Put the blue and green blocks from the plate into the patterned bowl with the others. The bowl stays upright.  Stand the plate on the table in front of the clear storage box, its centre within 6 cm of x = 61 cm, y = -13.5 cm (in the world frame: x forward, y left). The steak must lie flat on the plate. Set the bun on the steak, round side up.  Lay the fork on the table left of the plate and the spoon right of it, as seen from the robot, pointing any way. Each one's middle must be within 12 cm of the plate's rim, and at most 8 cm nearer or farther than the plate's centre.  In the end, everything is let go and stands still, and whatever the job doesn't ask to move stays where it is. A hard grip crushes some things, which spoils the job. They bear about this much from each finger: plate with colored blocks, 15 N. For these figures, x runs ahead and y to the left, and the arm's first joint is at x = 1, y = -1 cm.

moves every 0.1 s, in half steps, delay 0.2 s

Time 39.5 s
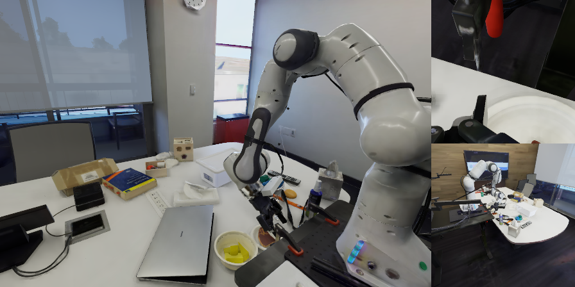C521 R565651405562567460445500416088e560494411

R546566470
R542556471
R531540478
R522528485
R515516492
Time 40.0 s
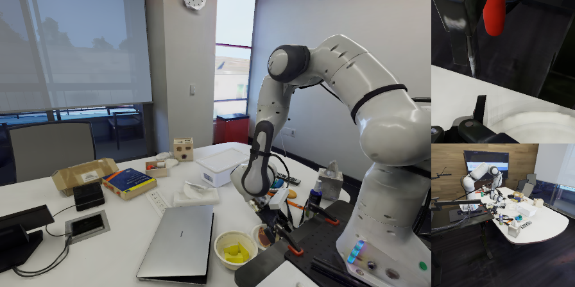C521 R573663401562567459445499416088e559502415

R513512496
R510506499
R508502501
R506500501
R504498501
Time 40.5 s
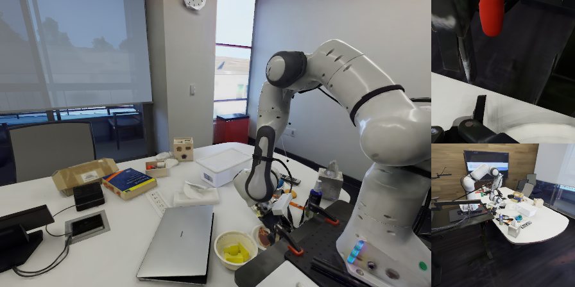C521 R575666399561567459445499416088e558506416

hold
hold
hold
hold
hold
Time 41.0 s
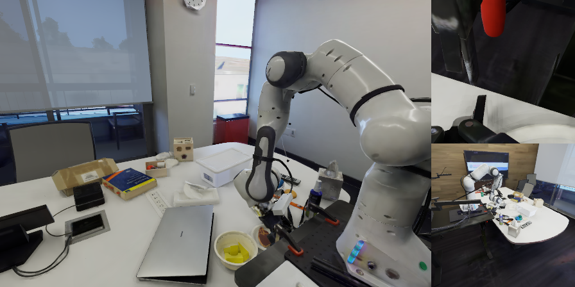C521 R575666399562567459445500417088e558506416

hold
hold
hold
hold
hold
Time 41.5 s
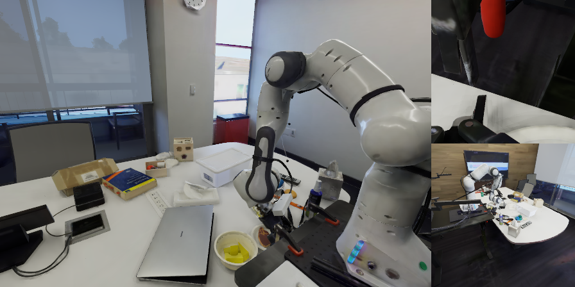C521 R575666399562567460445500416088e557506416

R489498507
R478496513502500502500
R465496518505498507500
R455496518509496511500
R451494518510494515500
R452492516510494517500
R454492514512494520500
R458492515512492520500
